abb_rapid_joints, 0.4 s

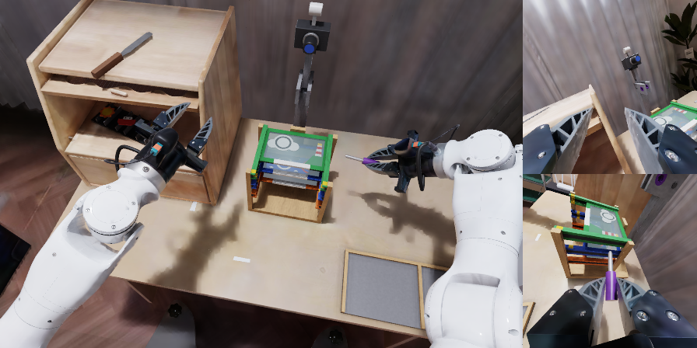R joints -30 -56 63 -35 -1 -14 84, 603 -267 193, 30 71 -64, 95 -15 28, 15. L joints 82 -56 -75 -126 -16 33 4, 529 127 364, 95 -31 -2, -29 -88 -36, 47. Camera 84 -72 861, 55 9 -83, 15 -99 0
T_ROB_R: MoveAbsJ [-29.9,-55.7,62.9,-34.9,-1.0,-14.2,83.5], vmax, fine, tool0;
T_ROB_R: g_MoveTo 15.4;
T_ROB_L: MoveAbsJ [81.8,-55.6,-74.6,-125.8,-16.1,33.1,3.8], vmax, fine, tool0;
T_ROB_L: g_MoveTo 46.8;

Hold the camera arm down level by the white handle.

T_ROB_R: MoveAbsJ [-31.0,-56.6,62.4,-47.6,-8.6,-27.4,62.3], vmax, fine, tool0;
T_ROB_R: g_MoveTo 0.0;
T_ROB_L: MoveAbsJ [61.0,-78.7,-62.8,-110.2,-11.9,42.0,15.5], vmax, fine, tool0;
T_ROB_L: g_MoveTo 47.8;
